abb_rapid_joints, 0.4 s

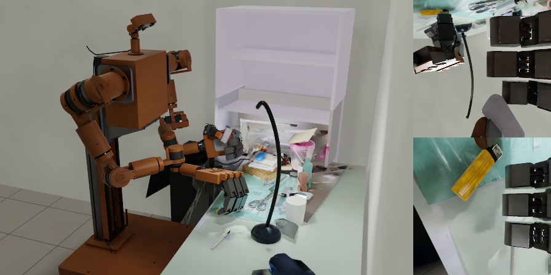R joints 118 -93 -143 -73 -78 73 78, 517 -214 27, 4 -6 -100, -28 96 -7, 37, tips -135 -53 131, -137 -97 129, -113 -124 126, -91 -149 113. L joints 78 99 146 73 97 -76 -8, 405 44 207, 18 -97 17, 83 6 -55, 17, tips -136 63 125, -131 104 124, -87 109 116, -63 132 104. Camera 945 -1678 878, -32 88 -34, 94 34 0
T_ROB_R: MoveAbsJ [117.7,-92.8,-142.9,-72.5,-78.0,72.8,77.8], vmax, fine, tool0;
T_ROB_R: g_MoveTo 37.2;
T_ROB_R: Set_thumb [-135.5,-52.8,130.7];
T_ROB_R: Set_index [-137.0,-97.5,128.9];
T_ROB_R: Set_middle [-113.2,-124.0,125.9];
T_ROB_R: Set_ring [-90.7,-149.2,113.5];
T_ROB_L: MoveAbsJ [77.7,99.1,146.4,73.3,97.1,-75.8,-8.4], vmax, fine, tool0;
T_ROB_L: g_MoveTo 17.3;
T_ROB_L: Set_thumb [-136.2,63.1,124.8];
T_ROB_L: Set_index [-131.2,103.5,123.9];
T_ROB_L: Set_middle [-87.1,108.8,116.2];
T_ROB_L: Set_ring [-63.3,131.6,104.3];

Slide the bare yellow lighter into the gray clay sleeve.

T_ROB_R: MoveAbsJ [117.7,-92.8,-142.9,-72.2,-77.9,72.8,78.5], vmax, fine, tool0;
T_ROB_R: g_MoveTo 36.3;
T_ROB_R: Set_thumb [-135.5,-52.6,130.8];
T_ROB_R: Set_index [-137.0,-97.5,129.0];
T_ROB_R: Set_middle [-114.0,-124.7,125.9];
T_ROB_R: Set_ring [-91.5,-149.9,113.6];
T_ROB_L: g_MoveTo 15.8;
T_ROB_L: Set_thumb [-135.6,62.7,125.4];
T_ROB_L: Set_index [-130.7,103.2,124.6];
T_ROB_L: Set_middle [-86.4,108.0,115.9];
T_ROB_L: Set_ring [-63.0,131.3,104.2];
